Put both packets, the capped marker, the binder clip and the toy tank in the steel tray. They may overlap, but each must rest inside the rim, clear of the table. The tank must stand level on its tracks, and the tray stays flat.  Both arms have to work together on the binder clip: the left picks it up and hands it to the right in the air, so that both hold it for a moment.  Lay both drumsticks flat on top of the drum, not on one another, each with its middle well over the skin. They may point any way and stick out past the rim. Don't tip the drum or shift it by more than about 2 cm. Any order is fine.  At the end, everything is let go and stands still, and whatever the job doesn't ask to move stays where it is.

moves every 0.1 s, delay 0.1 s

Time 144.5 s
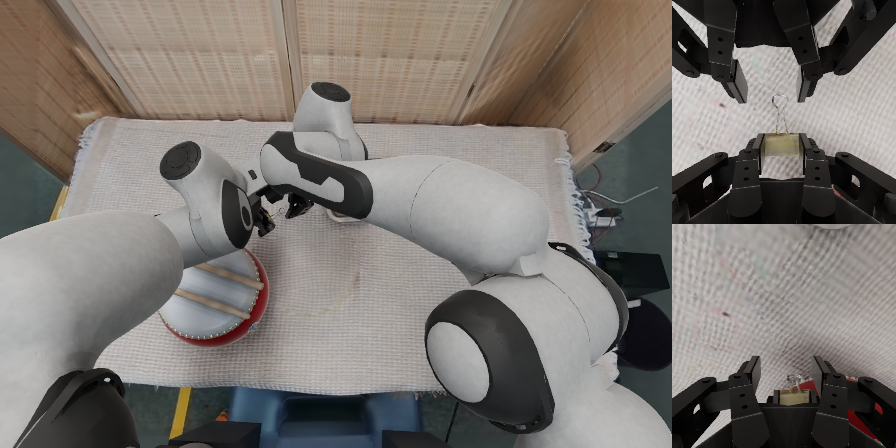C568 R470697341466592479553500415030e547591260 L461697333521597513551500414029e441564235

R496493491499500503470
R497494494500500502485 L505499498
R498493496500500502491 L507499497
R498493496500500502491 L507499498
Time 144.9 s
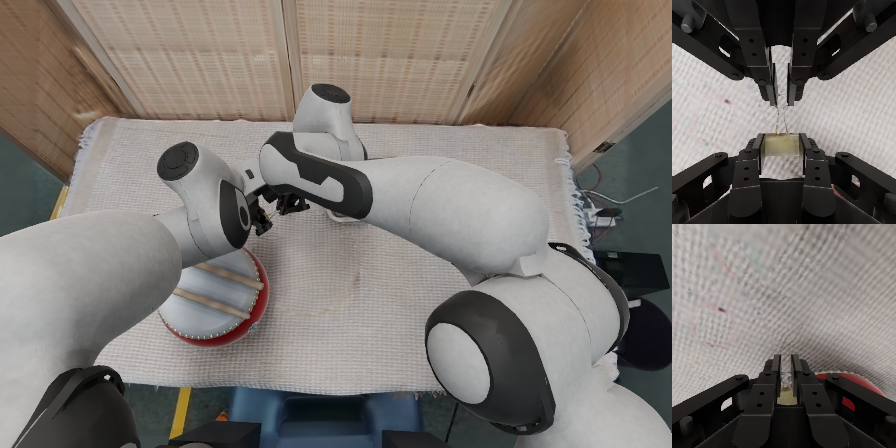C568 R469697340466591478552499415009e547591260 L459697333520597514552502415029e441564235

R498493496500500502491 L507499498
R498493496 L507499498
R498493496 L507499498
R498493496 L507499498
R498493496 L507499498
R497493496 L506499498
R496493497 L505499498
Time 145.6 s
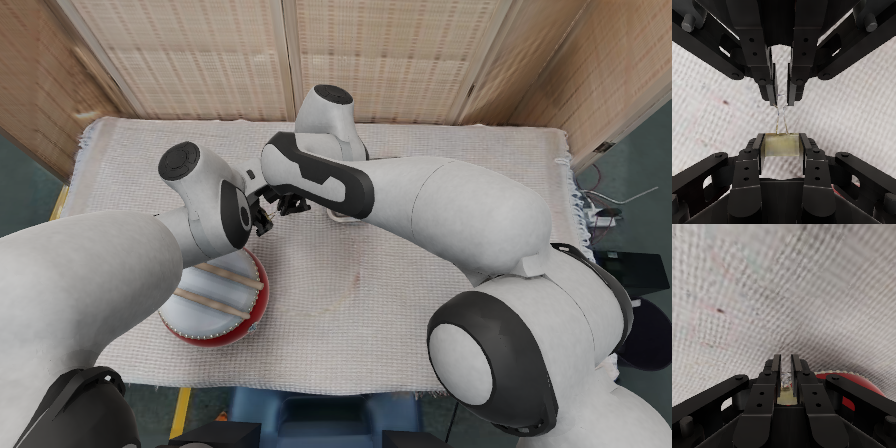C568 R470697339465591478551499414009e548590259 L460697333520597514552501415029e441564235

R495494497 L504499499
R495495497 L504500499
R494495497 L504501499
R494495497 L504501499
R494495497 L504501499
R494495497 L504501499
R494495497 L504501499
R494496497 L504501499
R494496497 L503501499
R494496497 L503501499
R494496497 L503501499
R494496497 L503501499
R494496497 L503501499
R494496497 L503501499
R494496497 L503501499
R494496497 L503501499
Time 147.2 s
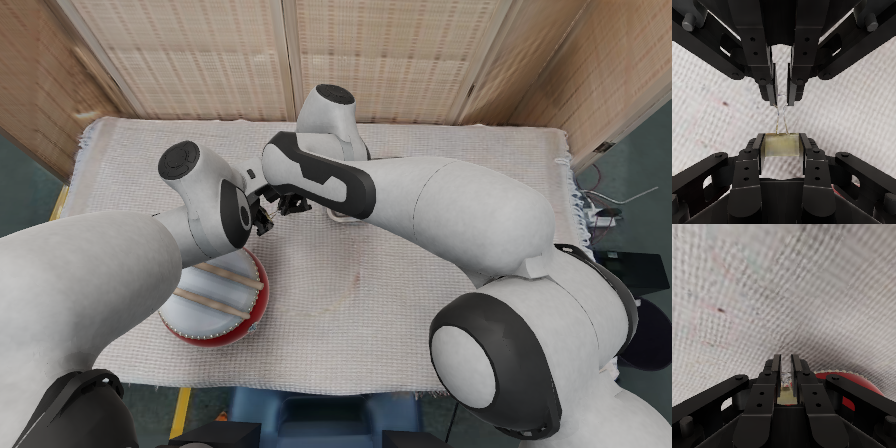C568 R470697339464591479552500414009e548589259 L460696333521597514552501414029e441563235

R494496497 L503501499
R494496497 L503501499
R494496497 L503501499
R494496497 L503501499
R494496497 L503501499
R494496497 L503501499
R494496497 L503501499
R494496497 L503501499
R494496497 L503501499499501499532
R494496497 L503501499499501499532
R494496497 L503501499499501499532
R497498499 L503501500500500499525
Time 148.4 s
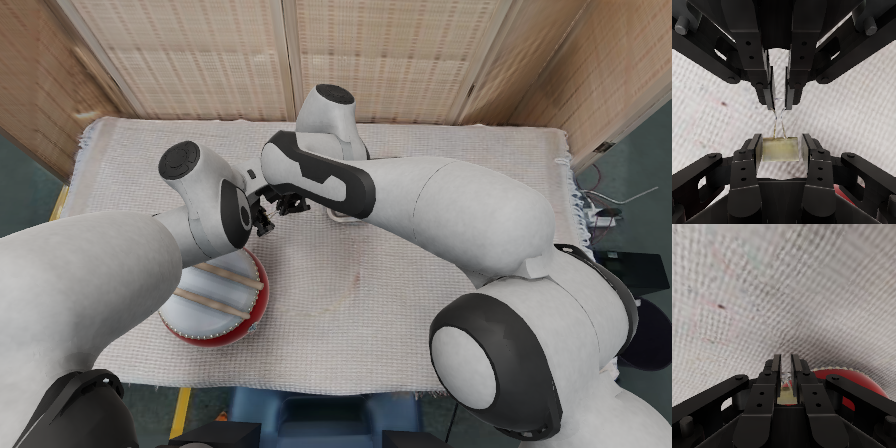C568 R467695338462590478552501414009e548589259 L461697332521597513551500414048e441563235

R506504501 L499500502500500499513
R511508502 L496500502
R511510502 L495500503
R511510503 L495500503
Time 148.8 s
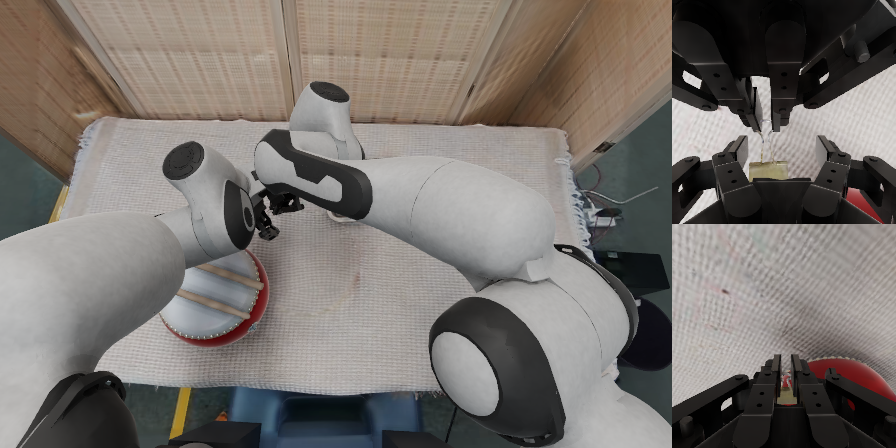C568 R466693338462590478552501415009e547588258 L462697332521597513551500414061e441563235

R511509503 L495500503
R511509504 L495500503
R511509504 L495500503
R511509504 L495500503
R511509504 L496500503
R511509504 L497500502
R510508503
R507507502 L502500502
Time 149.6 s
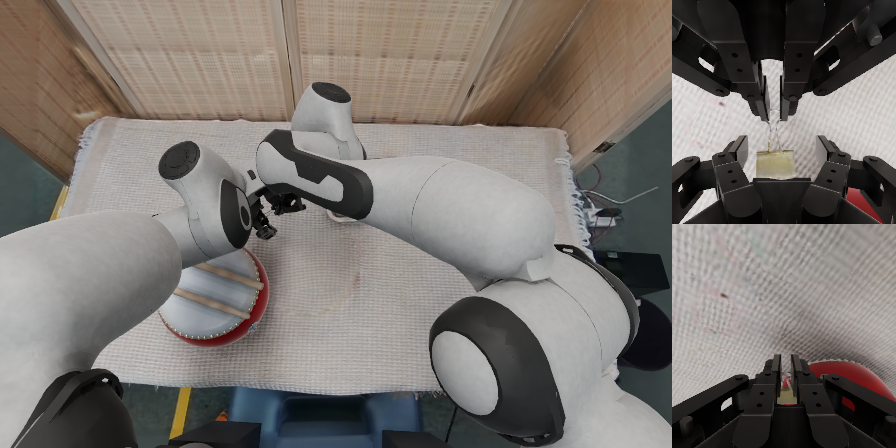C568 R468694339463590478552501414009e547588258 L460697332521597513551500414061e441563235

R504505501 L503500501
R501504500 L502495501
R501503500 L500491500
R504503502 L494478496500500501506
R507503504 L487467491499500503506
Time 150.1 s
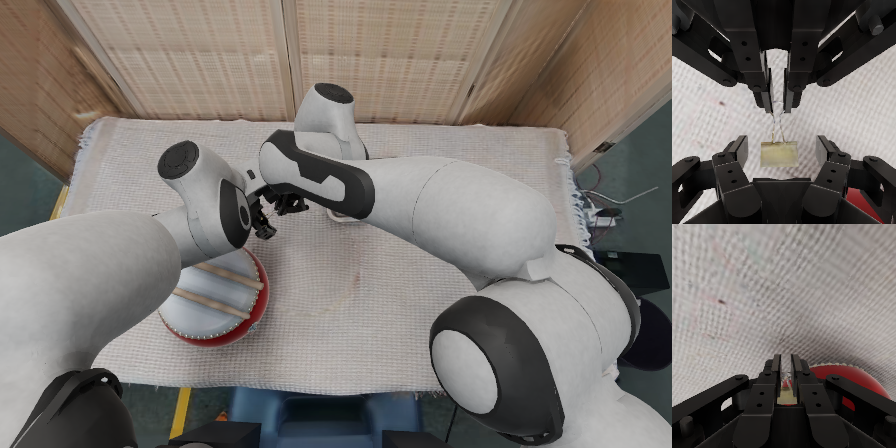C568 R469695338463590478552500414009e548589258 L460696333521597513551500414061e440563234

R517503508500500500491 L476460484497500506518
R525503511500502500491 L468458478495499508513
R523502511 L474467478496499507512
R529501513500503501491 L478477477497499506506
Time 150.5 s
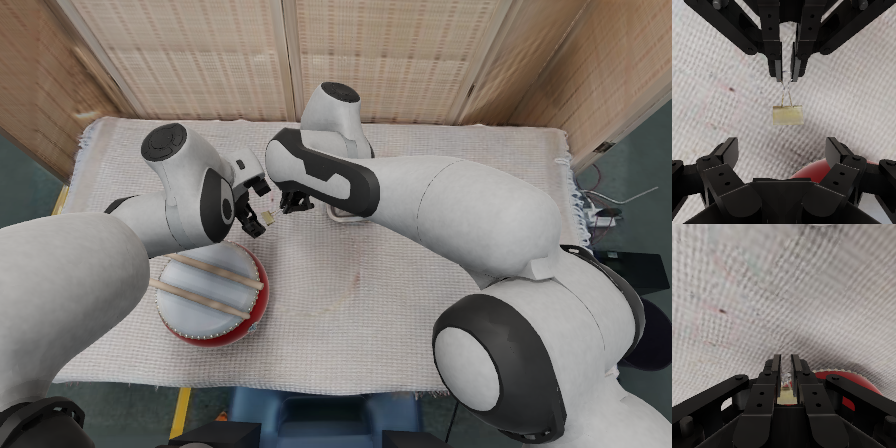C568 R474696341463591479550500414009e549589258 L452686331516598509551499414079e437560229

R534501514500504501491 L482486476498499505505
R532501513499504502491 L486492478498499505505
R536501514499505502491 L489494481499499503500
R538500514499506502491 L492494484
